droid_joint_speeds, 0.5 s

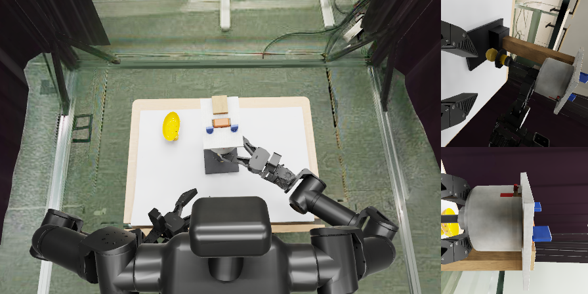R joints -10 -47 54 -100 -36 -27 13, 416 -5 233, 51 86 2, 86 -51 -1, 50. L joints -38 60 -126 -112 38 -54 42, 239 67 161, 73 -63 -25, -52 -76 38, 62. Camera 3 16 1334, 34 -1 -94, -2 -100 1

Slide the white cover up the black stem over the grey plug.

[0.15, -0.21, -0.02, -0.04, -0.04, -0.20, 0.03, 0.49, 0.00, 0.00, 0.00, 0.00, 0.00, 0.00, 0.00, 0.42]
